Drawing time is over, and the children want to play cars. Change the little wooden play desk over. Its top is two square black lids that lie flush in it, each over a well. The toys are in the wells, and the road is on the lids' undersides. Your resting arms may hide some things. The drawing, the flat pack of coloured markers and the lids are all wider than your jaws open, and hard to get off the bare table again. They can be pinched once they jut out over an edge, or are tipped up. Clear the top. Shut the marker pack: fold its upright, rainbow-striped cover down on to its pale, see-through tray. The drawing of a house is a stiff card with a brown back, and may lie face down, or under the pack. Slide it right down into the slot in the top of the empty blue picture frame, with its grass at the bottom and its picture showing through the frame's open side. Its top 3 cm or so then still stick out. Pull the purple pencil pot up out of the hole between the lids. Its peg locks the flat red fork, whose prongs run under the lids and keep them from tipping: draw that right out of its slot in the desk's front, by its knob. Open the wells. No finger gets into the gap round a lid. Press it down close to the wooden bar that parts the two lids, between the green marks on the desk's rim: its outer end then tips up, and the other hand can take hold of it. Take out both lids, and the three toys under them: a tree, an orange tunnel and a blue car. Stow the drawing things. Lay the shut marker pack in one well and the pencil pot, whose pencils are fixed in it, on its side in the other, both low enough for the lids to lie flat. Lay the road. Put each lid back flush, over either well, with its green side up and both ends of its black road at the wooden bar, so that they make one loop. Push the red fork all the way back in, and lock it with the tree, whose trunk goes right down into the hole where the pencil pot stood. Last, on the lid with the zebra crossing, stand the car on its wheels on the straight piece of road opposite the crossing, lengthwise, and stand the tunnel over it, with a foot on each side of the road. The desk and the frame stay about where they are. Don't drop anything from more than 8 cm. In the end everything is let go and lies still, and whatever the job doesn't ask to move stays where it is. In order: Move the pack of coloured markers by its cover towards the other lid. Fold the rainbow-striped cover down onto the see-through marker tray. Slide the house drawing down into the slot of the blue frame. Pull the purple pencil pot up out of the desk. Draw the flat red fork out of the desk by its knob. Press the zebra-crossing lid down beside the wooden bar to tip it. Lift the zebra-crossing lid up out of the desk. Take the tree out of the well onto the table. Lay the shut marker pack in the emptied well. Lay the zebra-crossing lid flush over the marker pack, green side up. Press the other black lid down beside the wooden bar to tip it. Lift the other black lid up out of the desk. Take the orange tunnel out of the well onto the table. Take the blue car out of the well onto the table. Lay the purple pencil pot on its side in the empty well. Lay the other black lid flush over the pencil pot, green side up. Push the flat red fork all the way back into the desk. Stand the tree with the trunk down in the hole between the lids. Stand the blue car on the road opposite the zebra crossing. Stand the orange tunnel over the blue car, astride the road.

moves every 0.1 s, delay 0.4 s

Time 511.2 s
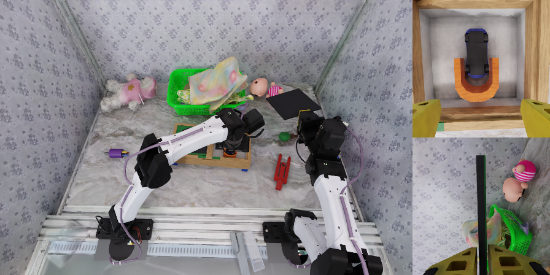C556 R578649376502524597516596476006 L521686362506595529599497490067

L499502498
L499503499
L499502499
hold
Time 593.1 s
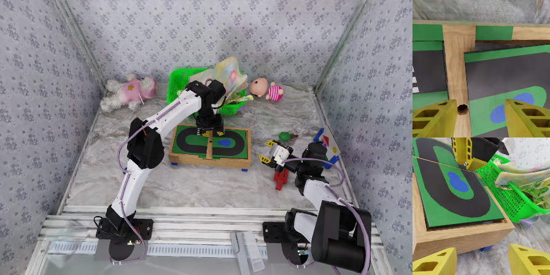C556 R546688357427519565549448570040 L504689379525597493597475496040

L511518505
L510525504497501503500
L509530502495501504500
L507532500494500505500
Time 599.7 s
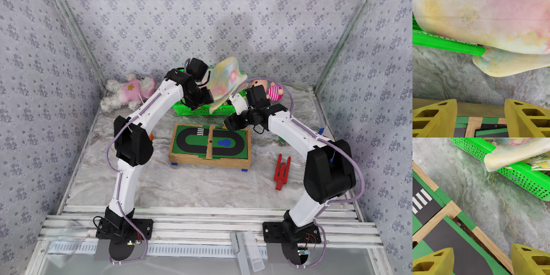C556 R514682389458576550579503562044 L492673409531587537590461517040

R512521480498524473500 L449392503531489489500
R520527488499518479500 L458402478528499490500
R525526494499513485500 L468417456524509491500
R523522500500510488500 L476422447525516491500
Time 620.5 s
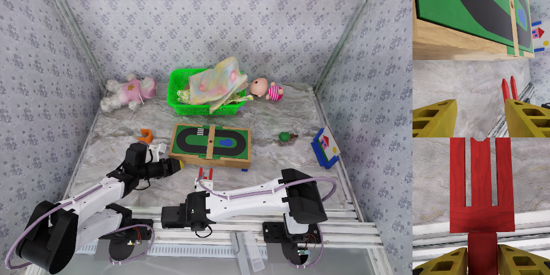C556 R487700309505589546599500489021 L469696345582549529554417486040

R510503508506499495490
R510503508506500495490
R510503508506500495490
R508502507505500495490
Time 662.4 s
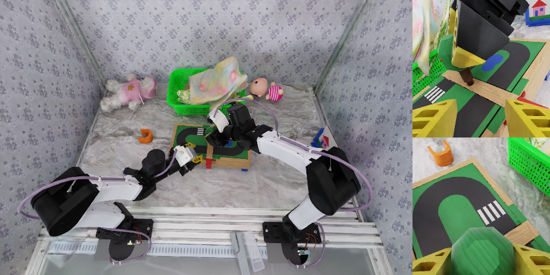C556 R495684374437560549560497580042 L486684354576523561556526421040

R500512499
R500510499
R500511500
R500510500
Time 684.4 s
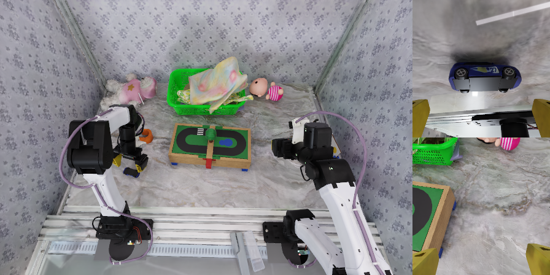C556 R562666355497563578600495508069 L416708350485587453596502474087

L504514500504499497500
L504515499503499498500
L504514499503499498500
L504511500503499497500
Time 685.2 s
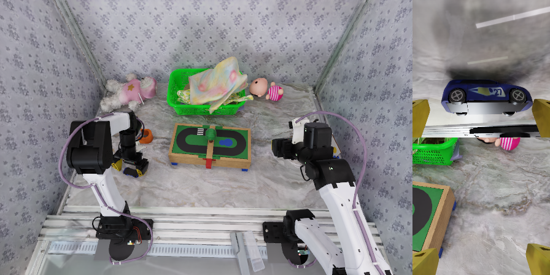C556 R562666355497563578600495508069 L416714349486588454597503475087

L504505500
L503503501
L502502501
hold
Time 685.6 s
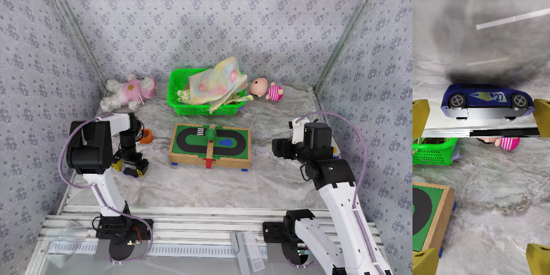C556 R562666355497563578600495508070 L416715349486588455597503476087

hold
hold
L500499499500501500460
L500498499500501500460
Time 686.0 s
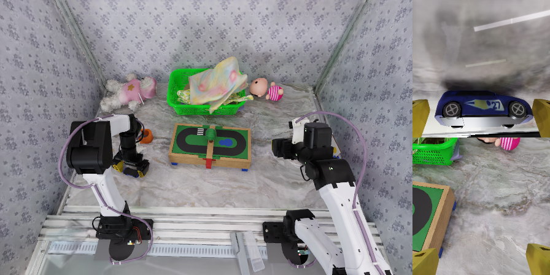C556 R562666355497563578600495508070 L416716349488589456597502476087

L500498500500501501460
L500498500500501501460
L500498500500501501460
L500498500500500500460
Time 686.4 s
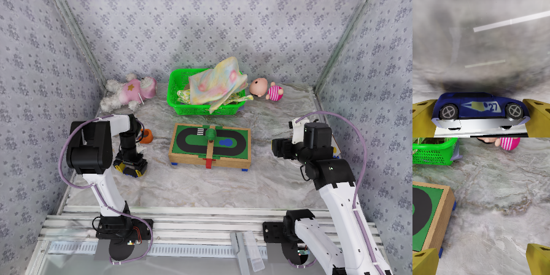C556 R562666355497563578600495508070 L416716349488589456597501477068

hold
hold
hold
hold
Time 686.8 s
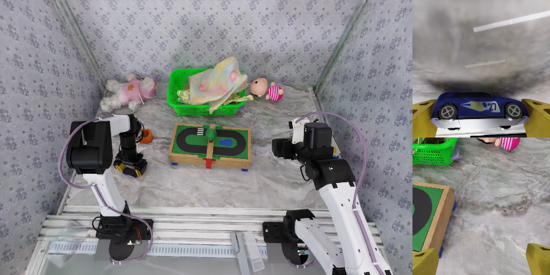C556 R562666355497563578600495508070 L416716349488589456597501477066

hold
L500495500
L500491500
L500479500
L501466500501500499490
L504463501504500490490
L508465500507501481490
L512482500512502470490
L516496503517504463490
L518506508525507460490
L520511516533509460490
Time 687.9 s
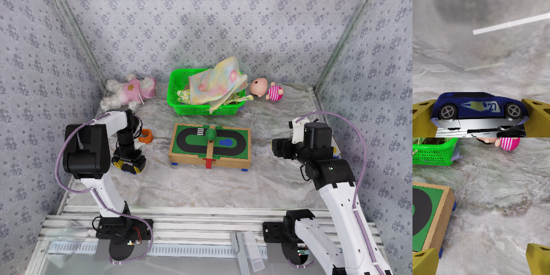C556 R562666355497563578600495508070 L417708350492591459597498477066

L517507528542510464490
L514501535549511468490
L509493538554511474490
L506488538558510479490
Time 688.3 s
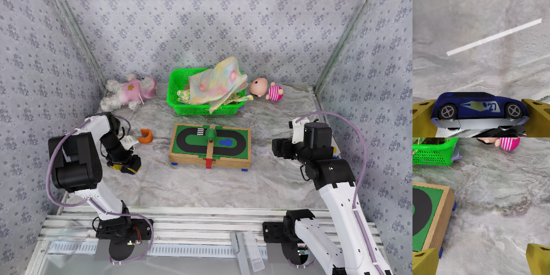C556 R562666355497563578600495508070 L418706346523593471592470476066

L501482536560510485490
L498477534562509489490
L495480531561508494490
L493485527560507498490
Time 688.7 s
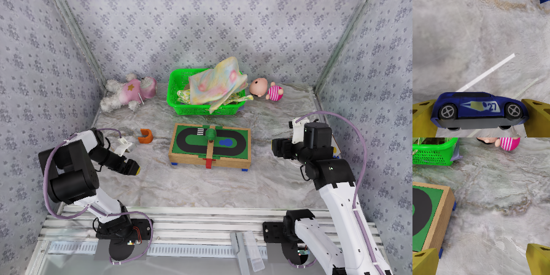C556 R562666355497563578600495508070 L419708348552586502578454458066

L493496522550506501490
L493504520542505503490
L494505518530504502490
L495504515521503502490
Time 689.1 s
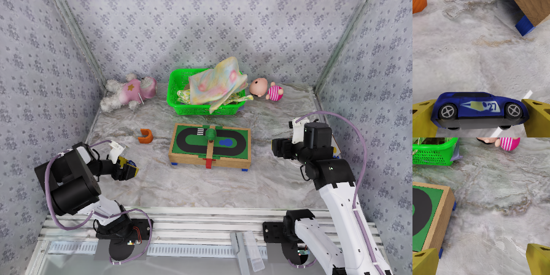C556 R562666355497563578600495508070 L419707351563568538571469437066

L495498513516501502490
L496497511513501501490
L498502507509500499490
L498506506508500498490
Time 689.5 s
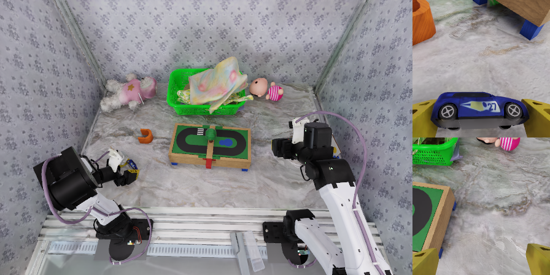C556 R562666355497563578600495508070 L418711353565554554568489428066

L499508505507500498490
L499507505507500498490
L498502506507500498490
L498499506507500498490
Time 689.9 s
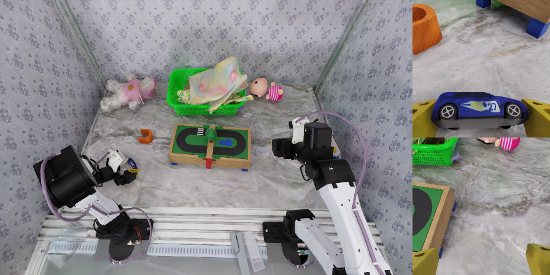C556 R562666355497563578600495508070 L417712355564552557568496427066

L499497506507500498490
L499497505507500498490
L499497505506500498490
L500497504506500497490
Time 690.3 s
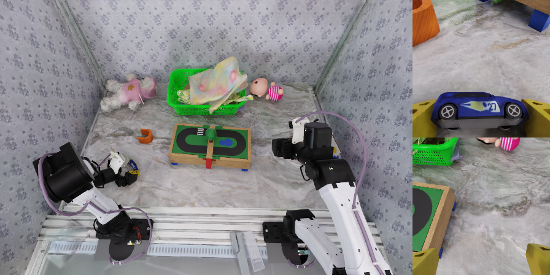C556 R562666355497563578600495508070 L417715354564551557568496427066

L500497503505500498490
L500498502504500499490
L500498502
hold
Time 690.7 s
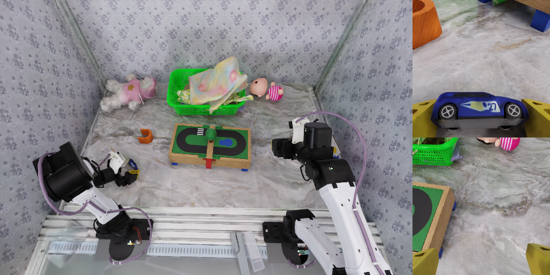C556 R562666355497563578600495508070 L417715355564550558568497427066

hold
hold
hold
hold
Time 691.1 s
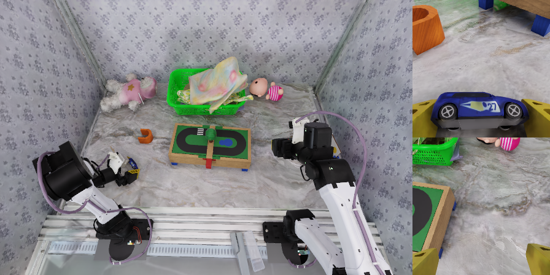C556 R562666355497563578600495508070 L417714356565547560568500427066

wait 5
L501501499499500499522
L501501499499500499522
L501501499499500499520
hold
hold
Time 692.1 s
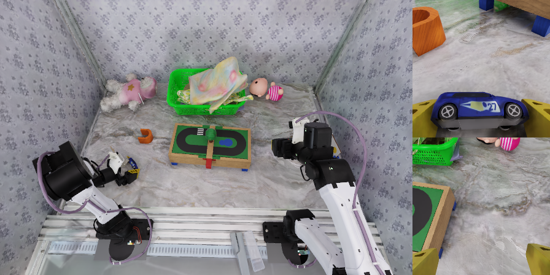C556 R562666355497563578600495508070 L417714356565546560568500427067

hold
L499498498
L497496497
L493489492
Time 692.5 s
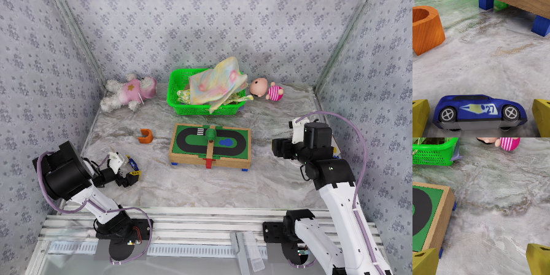C556 R562666355497563578600495508070 L417714356565546560568499427087

L489482490500501501500
L486470490
L487462489501502503500
L495462489494506503500
L502466489486509502500
L512475489472513504500
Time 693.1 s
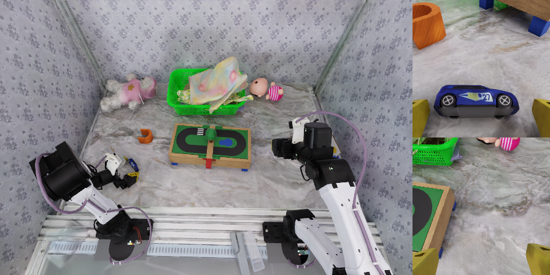C556 R562666355497563578600495508070 L415713353565547560569496428087

L519481488461516506500
L523484485453516511500
L519486480449513515500
L512495477448509522500
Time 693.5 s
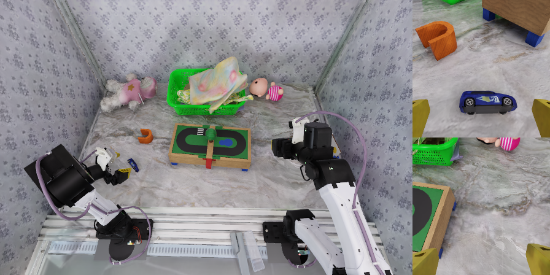C556 R562666355497563578600495508070 L410702353566550556567495426087

L506501476448507528500
L500506479452504535500
L494505482456503541500
L489504489465502548500
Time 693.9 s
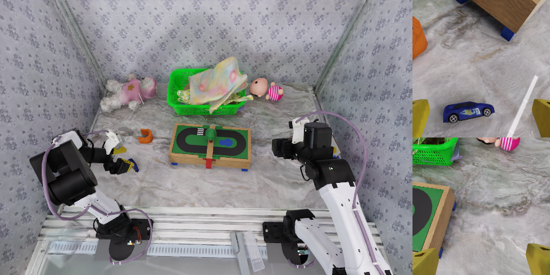C556 R562666355497563578600495508070 L417696356566572522554476419087

L485504495472501552500
L484507503482501556500
L484508510490501558500
L483505513497501551500
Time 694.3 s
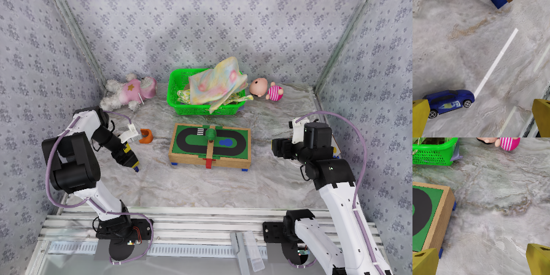C556 R562666355497563578600495508070 L423696355540590483555461426087

L482500514502500543500
L480494511504499530500
L481490509504499521500
L484490507503500514500
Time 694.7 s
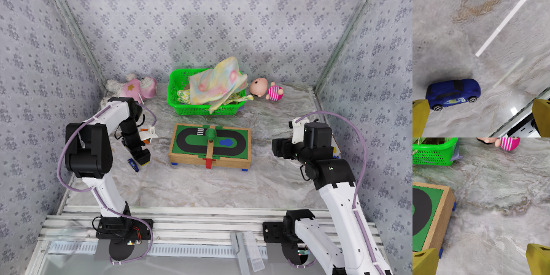C556 R562666355497563578600495508070 L427701358495594466565477427087

L488490505502501511500
L490491504501502509500
L490491503501502509500
L492493502500502508500
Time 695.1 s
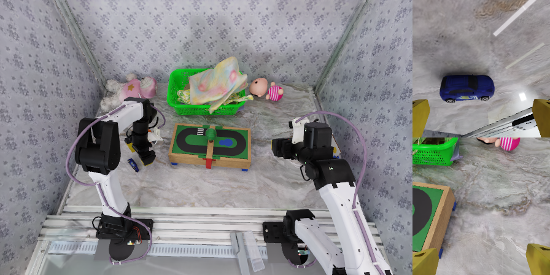C556 R562666355497563578600495508070 L426703360474591468569494428087

L493495500499502506500
L495497499499501504500
L497498499
hold
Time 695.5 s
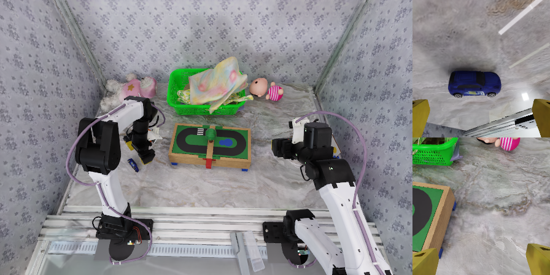C556 R562666355497563578600495508070 L425702361470590470570499428087

hold
hold
hold
L498506498
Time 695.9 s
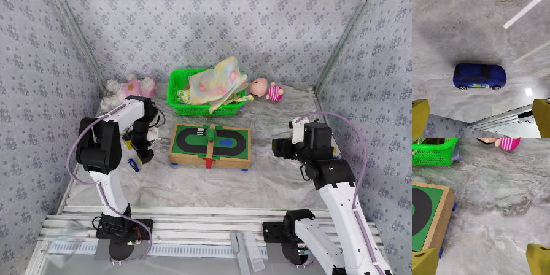C556 R562666355497563578600495508070 L423701361465589469569502427087

L494512495
L490520492
L488526491
L488524495503500498500
L489521500505500498500
L490517503505500498500
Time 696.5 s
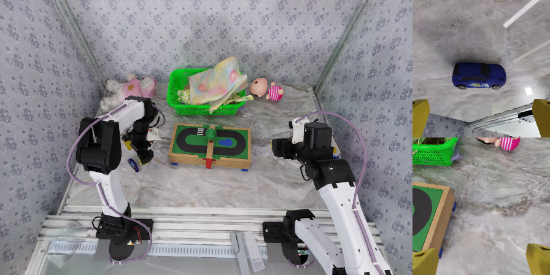C556 R562666355497563578600495508070 L423702360465588468569501427087

L492515503505501498500
L493513503505501498500
L493512501504501499500
L493511501504501499500
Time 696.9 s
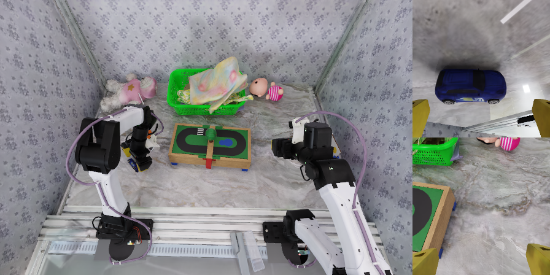C556 R562666355497563578600495508070 L420709356465587465570499428087

L493511501503501499500
L493511501503501498500
L494509501503501498500
L494507501503501499500
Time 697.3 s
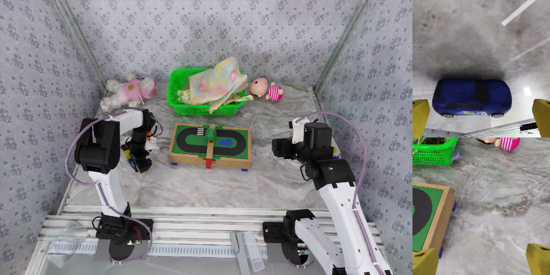C556 R562666355497563578600495508070 L419712356465588467570500428087

L495505501502501499500
L496504501
L496504501
L496504501
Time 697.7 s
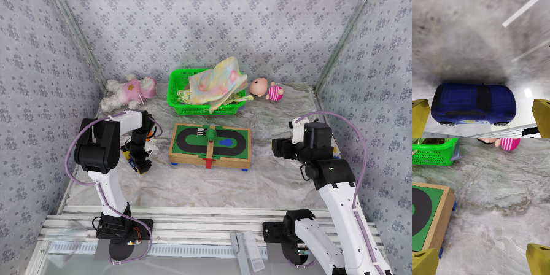C556 R562666355497563578600495508070 L419714356465588467570501428087

L496503501
L497502501
hold
hold
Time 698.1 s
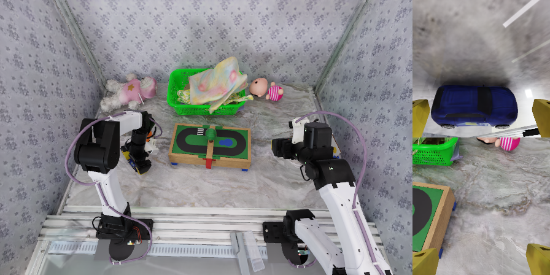C556 R562666355497563578600495508070 L418714356465588468570501428087

L500498501
L500498500
L500498500
L500498500501500500460
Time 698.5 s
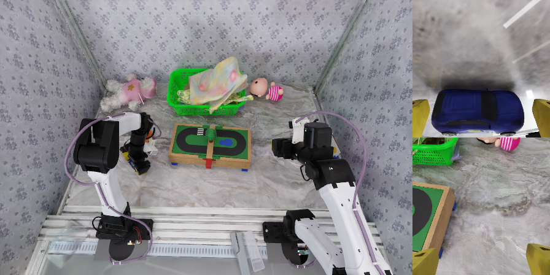C556 R562666355497563578600495508070 L417715356466588468569501428087

L500498500501500500460
L500498500501500500460
L500498500501500500460
L500499500500500500460
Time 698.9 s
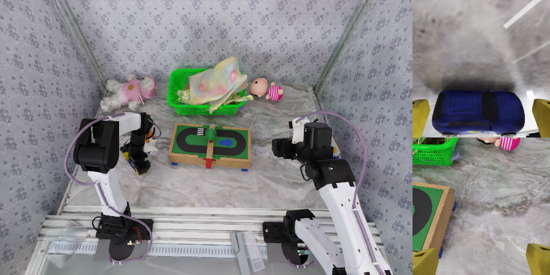C556 R562666355497563578600495508070 L417716356466589468569501428078

L500500500500500500460
hold
hold
hold
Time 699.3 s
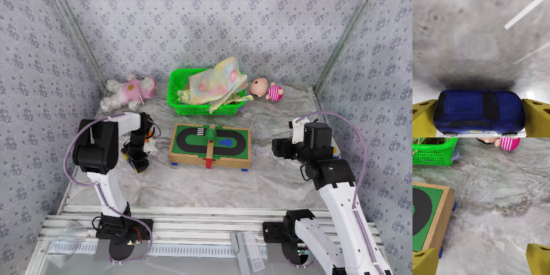C556 R562666355497563578600495508070 L417715356466589469569501428066

hold
L500496500
L500493500
L501479499
L501465497
L506451486504500502490
L511444475507500504490
L515447463512500506490
L519455455514499508490
L523472473522496508490
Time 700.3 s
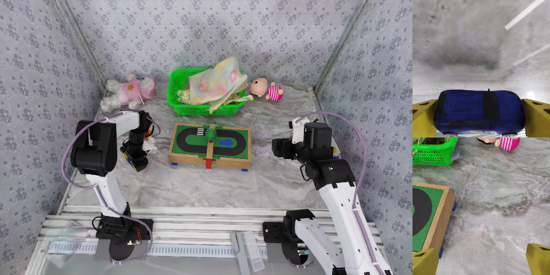C556 R562666355497563578600495508070 L417710356466590471569503428066

L527484499530493508490
L535491522539490503490
L543492537546488498490
L551485541551487490490
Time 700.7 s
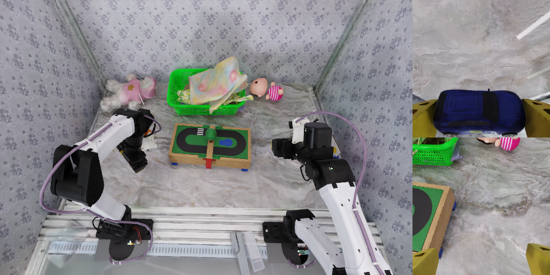C556 R562666355497563578600495508070 L423693348463592491566519427066

L557478541554486483490
L560471535553486475490
L562467529551486469490
L563461521547486462490
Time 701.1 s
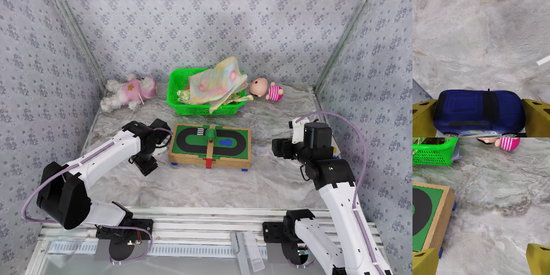C556 R562666355497563578600495508070 L434690348460589521565543438066

L564458514544486457490
L563461513538487455490
L562467513533488455490
L561483523526490460490
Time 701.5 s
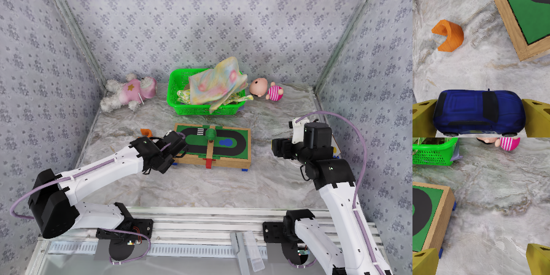C556 R562666355497563578600495508070 L450685352475578557577552463066

L562497531520492465490
L560509535516494471490
L558513534514496473490
L545510526513497476490
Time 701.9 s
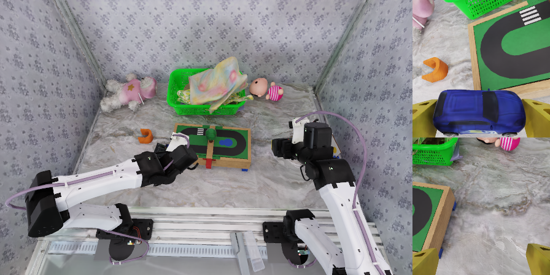C556 R562666355497563578600495508070 L467678352496563578594529481066

L534507520511497479490
L523503513509498483490
L518501510507498486490
L514498508506498489490
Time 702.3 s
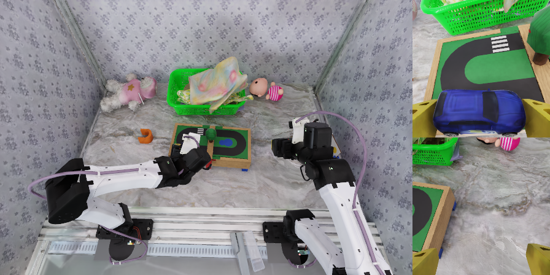C556 R562666355497563578600495508070 L481685359504555583598514487066

L512497507505498490490
L510497506504498492490
L509497505504498493490
L509498505504498493490
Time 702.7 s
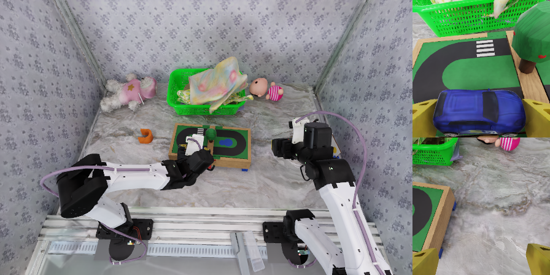C556 R562666355497563578600495508070 L485689361508551586599506487066

L508498505504498493490
L507498504503498494490
L506496503503498495490
L505495502502499496490
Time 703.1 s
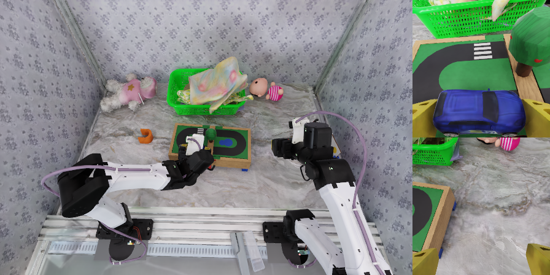C556 R562666355497563578600495508070 L486689362509550586599504487066

L503496501
L502497501
L501498500
hold
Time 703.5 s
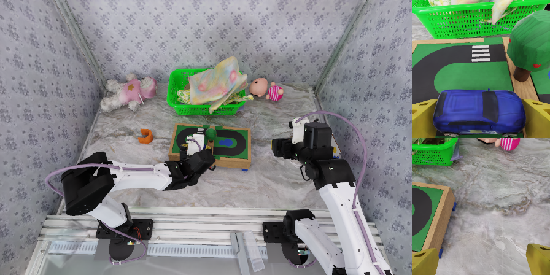C556 R562666355497563578600495508070 L487689363509548587599500490066

hold
L501500501
L501502502
L502504503
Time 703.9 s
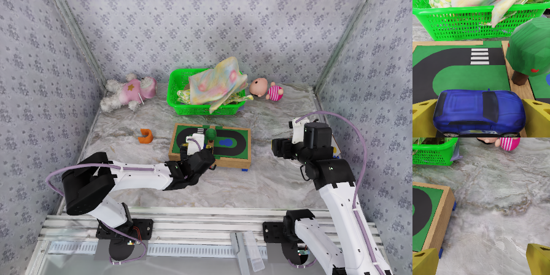C556 R562666355497563578600495508070 L487689363510547588599498490066

L502507503
L502507503
L501507502
L500508502
L499509501
L498509501
L497509500
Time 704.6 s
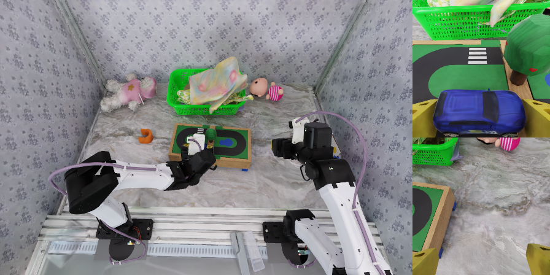C556 R562666355497563578600495508070 L488689364510546588599497490066

L497508500
L497508500
L497508500
L497508500
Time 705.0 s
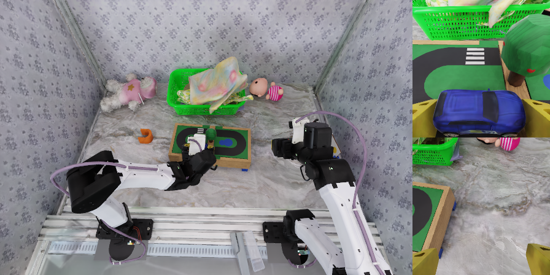C556 R562666355497563578600495508070 L489690364511545588599496490066

L497507500
L499504500
L500502500
L502501499
